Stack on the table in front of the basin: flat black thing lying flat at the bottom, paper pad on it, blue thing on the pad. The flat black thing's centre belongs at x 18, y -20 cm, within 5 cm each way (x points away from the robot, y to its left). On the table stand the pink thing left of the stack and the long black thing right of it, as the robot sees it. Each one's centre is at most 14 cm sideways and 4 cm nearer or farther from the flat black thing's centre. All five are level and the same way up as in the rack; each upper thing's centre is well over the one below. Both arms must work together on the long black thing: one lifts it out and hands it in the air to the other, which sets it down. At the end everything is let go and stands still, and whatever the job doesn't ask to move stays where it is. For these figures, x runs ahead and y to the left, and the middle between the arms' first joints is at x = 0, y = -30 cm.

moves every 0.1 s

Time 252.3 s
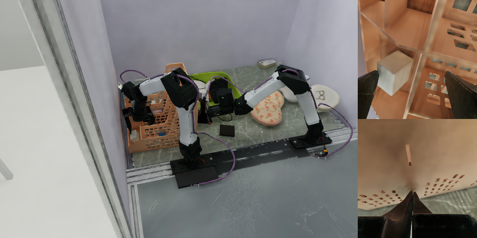C542 R513713478405532503503499600000 L445720471478597512590515540090

L499496498
L496497498499499503500
L494497498499499503500
L494497498499499503500
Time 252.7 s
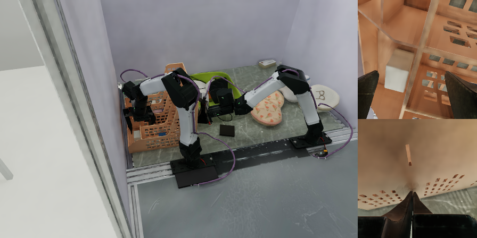C542 R513713478405532503503499600000 L446720471479597512590514541090

L494498498499500503500
L495498499
L495499500
L496499500
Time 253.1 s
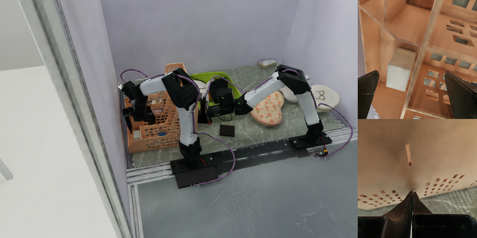C542 R513713478405532503503499600000 L446720470478597511590516541090

L497499501
L497499501
L497499502
L498499501
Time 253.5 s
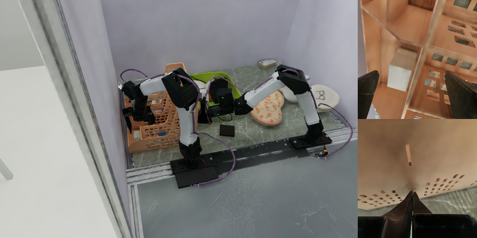C542 R513713478405532503503499600000 L445720470477597511590516541090

hold
hold
hold
hold
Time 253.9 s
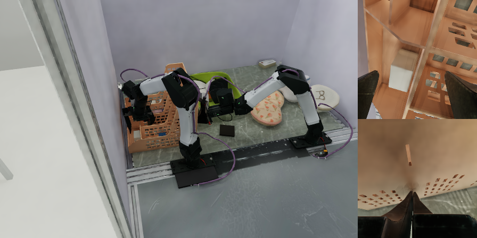C542 R513713478405532503503499600000 L445719471476596512590517541090

L504500500
L507499501
L512499502
L517501502
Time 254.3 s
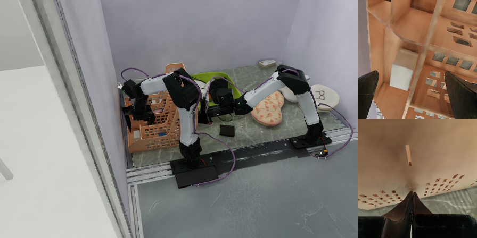C542 R513713478405532503503499600000 L445718471475596513590518540090

L520504501
L522508498498498497500
L520511496498497497500
L518512495498497496500
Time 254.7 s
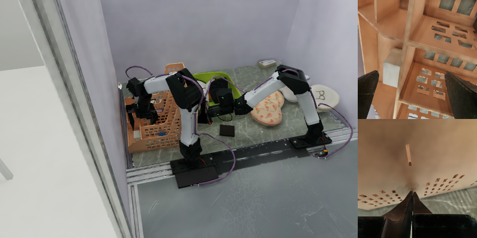C542 R513713478405532503503499600000 L449717473474596514590518539090

L514511495498497497500
L510509495498497497500
L509509496498497497500
L508509496498497497500
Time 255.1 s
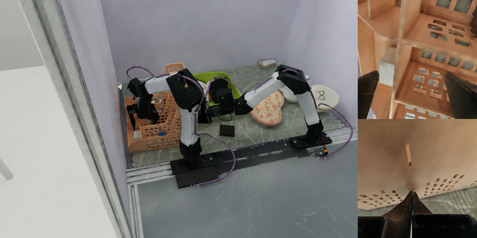C542 R513713478405532503503499600000 L449718473475596514590518540090

L509509496498498497500
L508508496498498498500
L506506497
L502503498
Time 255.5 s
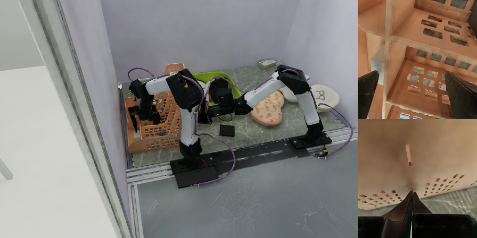C542 R513713478405532503503499600000 L452719472476596512590517541090

hold
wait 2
L500502499
L500503499
L500506499
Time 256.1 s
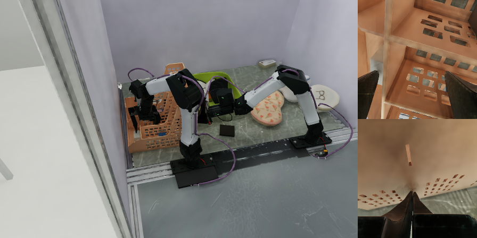C542 R513713478405532503503499600000 L452720472476596512589517541090

L500508500
L497506500
L494505499
L493505498
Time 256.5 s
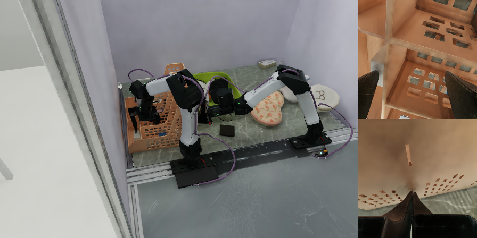C542 R513713478405532503503499600000 L451720472475596512589518541090

L492506498
L490506498
L487506497
L487506497
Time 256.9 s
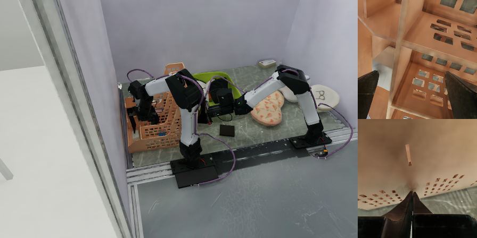C542 R513713478405532503503499600000 L449720471473596512588520542090

L488507497499502497500
L490508498499502496500
L490508498500502496500
L491507498500502496500
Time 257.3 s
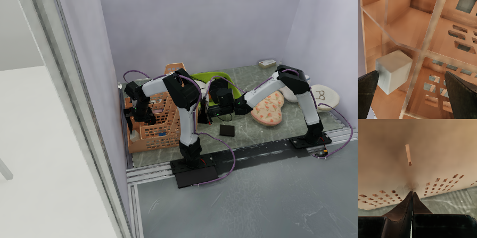C542 R513713478405532503503499600000 L445721470472595511588521543090

L492507499500502495500
L495505500500503495500
L497503501500503495500
L500501501501503496500
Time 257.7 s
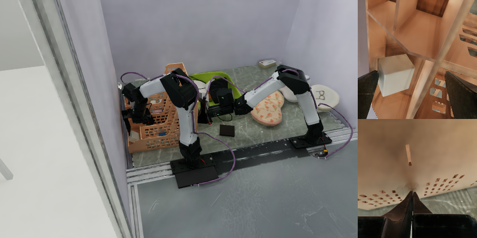C542 R513713478405532503503499600000 L443723470473596510588520542090

L500499502501502496500
L500499502501502497500
L499499501500502497500
L499499501500502497500
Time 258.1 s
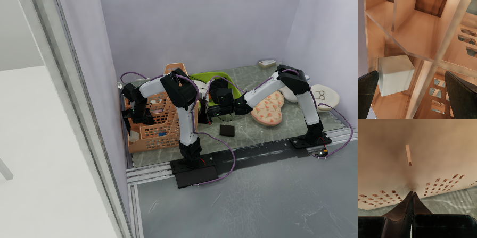C542 R513713478405532503503499600000 L443723470474596511589519542090

L499499501500502497500
hold
hold
hold
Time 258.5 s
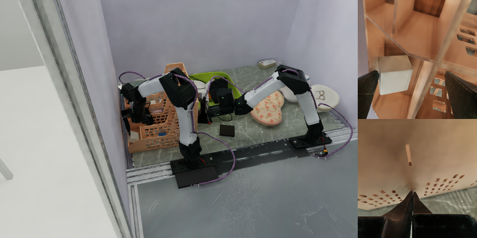C542 R513713478405532503503499600000 L443722470477597512590517541090

hold
hold
L499499500
L498498500
L498497500
